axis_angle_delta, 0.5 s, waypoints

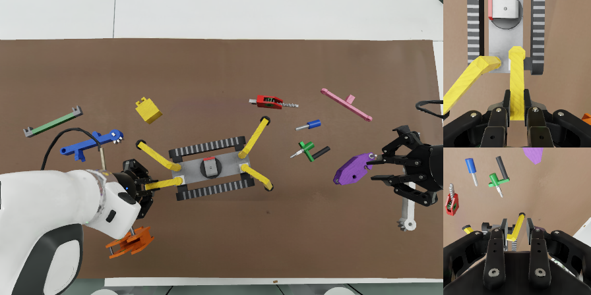R 469 -334 261, -3 33 -94, -97 -23 -5, 31. L 433 170 168, 3 -28 -96, -98 -19 2, 17. Camera 462 0 748, 11 0 -99, 0 -100 0

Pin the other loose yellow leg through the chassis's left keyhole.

right position: 0.0 0.0 0.0; rotation: -0.55 -0.29 0.78 0.3; gripper: 3.1
left position: -0.2 0.6 -1.3; rotation: 0.70 -0.65 -0.29 2.0; gripper: 0.0
